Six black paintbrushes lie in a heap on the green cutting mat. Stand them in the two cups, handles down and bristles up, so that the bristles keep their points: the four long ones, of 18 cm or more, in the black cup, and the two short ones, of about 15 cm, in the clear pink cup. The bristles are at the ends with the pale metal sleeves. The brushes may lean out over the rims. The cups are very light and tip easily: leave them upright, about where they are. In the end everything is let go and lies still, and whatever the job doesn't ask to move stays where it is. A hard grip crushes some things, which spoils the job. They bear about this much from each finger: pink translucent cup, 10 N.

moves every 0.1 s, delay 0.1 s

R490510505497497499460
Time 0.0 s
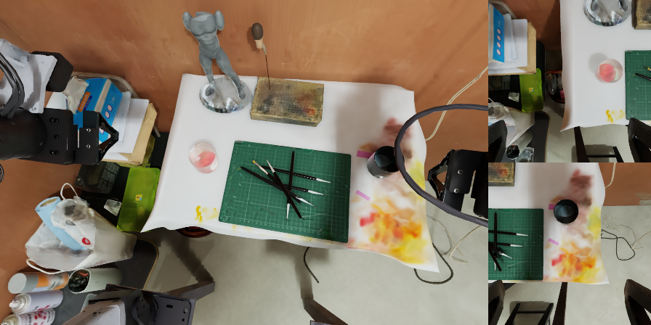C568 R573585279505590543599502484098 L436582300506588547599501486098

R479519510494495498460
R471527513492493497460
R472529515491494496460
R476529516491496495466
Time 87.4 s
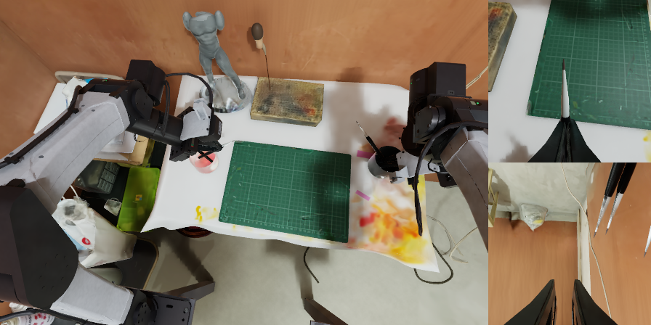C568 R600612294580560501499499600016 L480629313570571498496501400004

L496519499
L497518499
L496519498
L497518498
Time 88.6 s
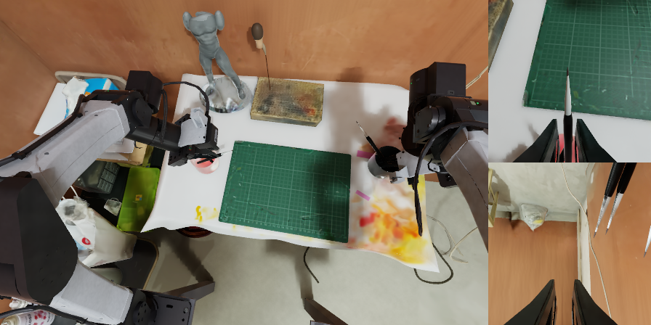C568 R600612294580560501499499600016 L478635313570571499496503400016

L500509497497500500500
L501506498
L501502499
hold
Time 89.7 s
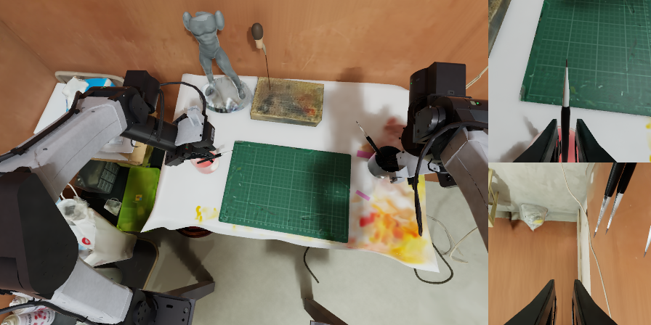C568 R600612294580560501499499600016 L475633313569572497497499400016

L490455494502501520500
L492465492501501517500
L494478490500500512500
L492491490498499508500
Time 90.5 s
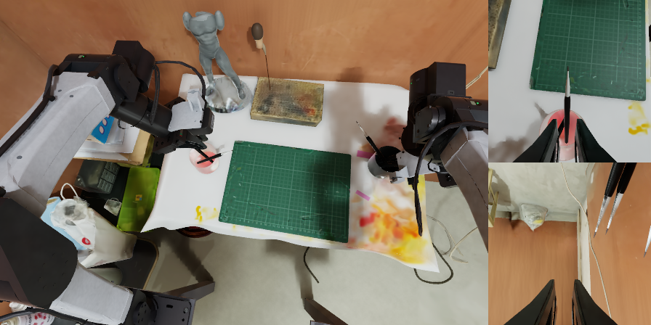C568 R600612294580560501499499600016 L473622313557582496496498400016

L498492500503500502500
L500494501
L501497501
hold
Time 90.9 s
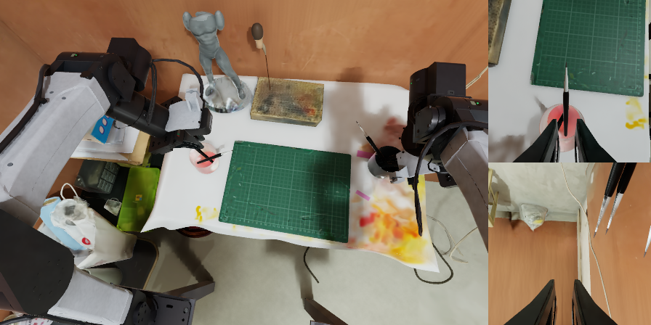C568 R600612294580560501499499600016 L472620313555583498496500400016

hold
hold
hold
hold
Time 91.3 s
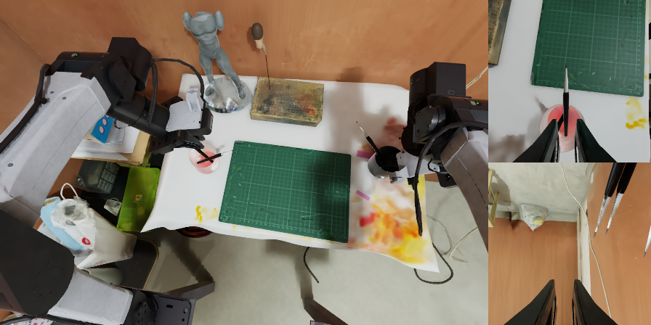C568 R600612294580560501499499600016 L472620313555584498496500400016

hold
hold
hold
hold
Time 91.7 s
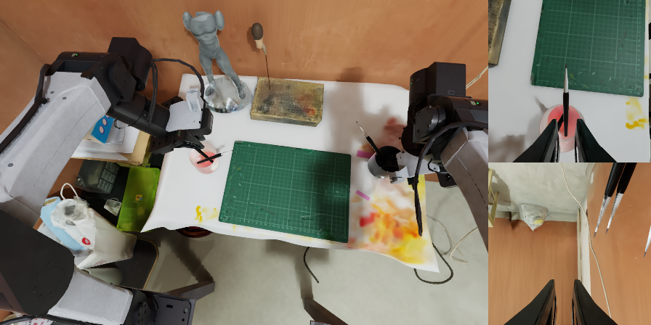C568 R600612294580560501499499600016 L472620313555584498496500400016

hold
hold
hold
hold
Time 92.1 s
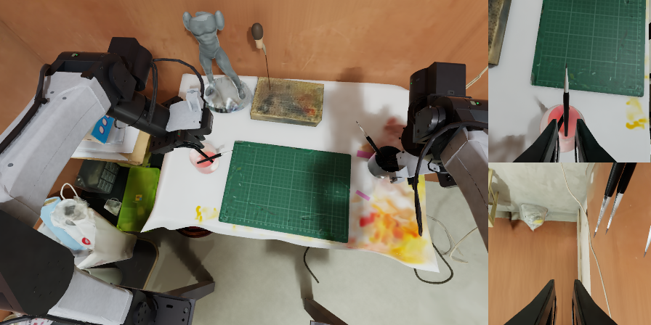C568 R600612294580560501499499600016 L472620313555584498496500400016

done
